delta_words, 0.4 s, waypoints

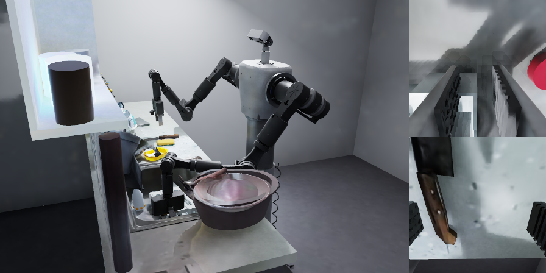R -285 682 2147, 3 100 1, -33 0 95, 80. L -162 923 1393, -1 100 1, -88 0 -48, 23. Camera 948, 0 34 94, 100 0 0

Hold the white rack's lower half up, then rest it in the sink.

R right 0 L down 8 close 23
